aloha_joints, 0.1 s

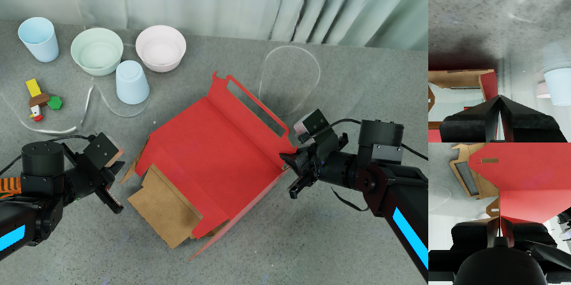R joints -7 108 68 -18 -40 -33, 444 -195 164, 46 59 -66, -67 72 18, 3. L joints -5 118 55 19 32 31, 450 125 89, 54 -58 -61, 75 67 2, 0. Camera 168 6 853, 40 -9 -91, -2 -100 8
[-0.083, 2.061, 0.960, 0.329, 0.564, 0.534, 0.00, -0.123, 1.887, 1.190, -0.308, -0.707, -0.584, 0.03]

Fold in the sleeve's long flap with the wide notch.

[-0.085, 2.188, 1.022, 0.336, 0.565, 0.546, 0.00, -0.123, 1.887, 1.190, -0.308, -0.707, -0.584, 0.00]
